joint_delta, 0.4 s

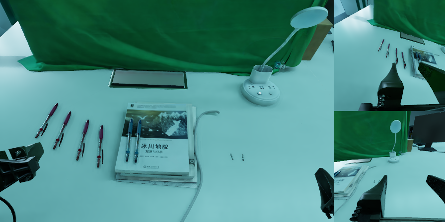R joints 0 0 1 -5 16 9, 182 -304 161, 97 -4 -23, -5 -100 -7, 100. L joints 0 24 -19 0 32 -12, 197 309 181, 83 3 -56, 18 -96 20, 60. Camera 5 53 518, 68 -2 -73, 2 -100 4

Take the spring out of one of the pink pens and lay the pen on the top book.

L423768333543575426499
